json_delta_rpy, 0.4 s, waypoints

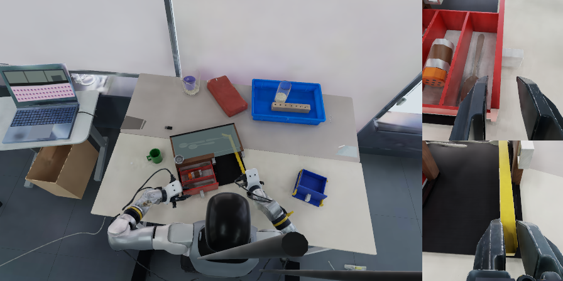R 307 -90 47, 82 31 -48, 36 -93 1, 12. L 200 143 70, 34 -80 -50, -92 -39 -1, 24. Camera -101 41 1093, 48 2 -88, 7 -100 1

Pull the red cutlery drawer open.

{"right": {"position": {"x": -0.4, "y": 0.1, "z": -1.0}, "rotation": {"roll": 0.1, "pitch": -0.1, "yaw": 0.1}, "grip": 0.00}, "left": {"position": {"x": 2.0, "y": 0.8, "z": 7.7}, "rotation": {"roll": -0.1, "pitch": 0.1, "yaw": -0.3}, "grip": 0.29}}
